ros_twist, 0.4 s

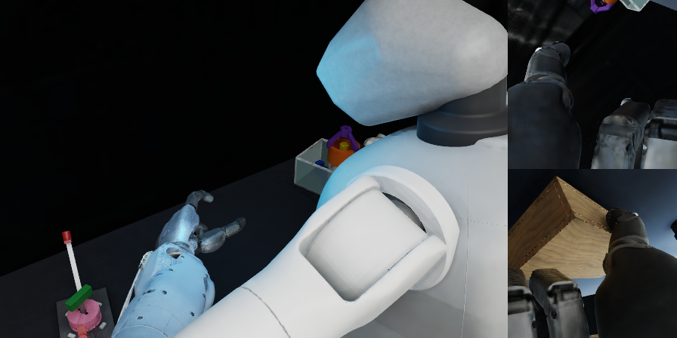R 296 -241 41, 9 34 -94, -99 15 -3, 73, tips -63 -51 200, -64 -138 201, -27 -76 98, -7 -80 92, 11 -87 83. L 365 129 232, 9 -91 -40, 100 8 4, 75, tips -59 54 199, -60 143 200, -22 76 100, -3 78 94, 16 85 83. Camera -194 547 797, 63 -56 -55, -66 -75 0

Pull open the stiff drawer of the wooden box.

right_twist: {linear: {x: 0.013, y: -0.004, z: -0.017}, angular: {x: 0.00, y: 0.08, z: -0.37}}
right_gripper: {position: 0.058}
right_thumb: {thumb_x: 0.000, thumb_y: 0.000, thumb_z: 0.000}
right_index: {index_x: 0.000, index_y: 0.000, index_z: 0.000}
right_middle: {middle_x: 0.000, middle_y: 0.000, middle_z: 0.000}
right_ring: {ring_x: 0.000, ring_y: 0.000, ring_z: 0.000}
right_little: {little_x: 0.000, little_y: 0.000, little_z: 0.000}
left_twist: {linear: {x: 0.000, y: 0.000, z: 0.000}, angular: {x: 0.00, y: 0.00, z: 0.00}}
left_gripper: {position: 0.077}
left_thumb: {thumb_x: 0.000, thumb_y: 0.000, thumb_z: 0.000}
left_index: {index_x: 0.000, index_y: 0.000, index_z: 0.000}
left_middle: {middle_x: 0.000, middle_y: 0.000, middle_z: 0.000}
left_ring: {ring_x: 0.000, ring_y: 0.000, ring_z: 0.000}
left_little: {little_x: 0.000, little_y: 0.000, little_z: 0.000}
